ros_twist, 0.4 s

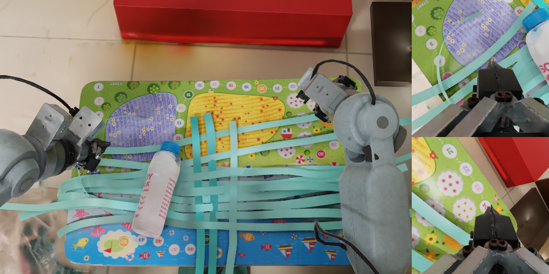R 707 -190 77, 62 4 -78, 66 -58 49, 0. L 567 232 106, 44 -34 -83, -62 -78 -2, 0. Camera 155 39 1108, 39 1 -92, 2 -100 0

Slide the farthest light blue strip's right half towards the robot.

right_twist: {linear: {x: 0.016, y: 0.000, z: -0.033}, angular: {x: 0.00, y: 0.06, z: 0.00}}
right_gripper: {position: 0.000}
left_twist: {linear: {x: 0.041, y: -0.019, z: -0.084}, angular: {x: 0.05, y: 0.12, z: -0.13}}
left_gripper: {position: 0.000}
